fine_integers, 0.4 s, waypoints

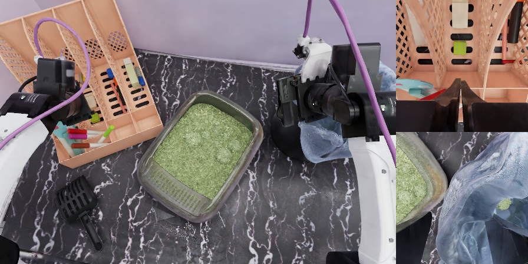R 514 -186 225, 52 25 -82, 42 -91 -1, 76. L 460 360 121, 44 27 -85, 52 -86 0, 0. Camera 229 2 775, 33 5 -94, 15 -99 0
51436,-18586,22516,-28033,-6173,-8860,7642,46014,35966,12085,-27824,-7735,-7814,0

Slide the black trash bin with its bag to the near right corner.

51440,-18660,22542,-28000,-6160,-8955,0,46021,35948,12084,-27841,-7734,-7824,0
